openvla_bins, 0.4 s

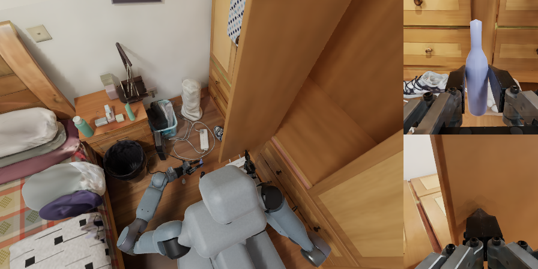R 260 99 1200, -21 -98 1, 22 -6 -97, 0. L -3 185 1360, 86 -32 39, 49 75 -45, 24. Camera 1632, 0 -52 -86

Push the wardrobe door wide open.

114 126 139 107 101 131 0 128 128 128 128 128 128 0
